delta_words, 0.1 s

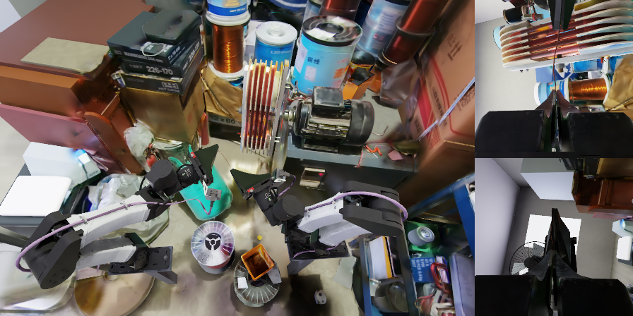R -6 650 380, -52 -25 82, -23 96 15, 1. L -70 625 450, 85 -4 52, -8 98 20, 1. Camera 1396, 0 83 55, 100 0 0

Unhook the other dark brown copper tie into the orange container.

R down 5 near 1 tipright 1 close 1 L left 11 up 9 away 7 tipaway 1 ccw 4 tipright 1 close 1
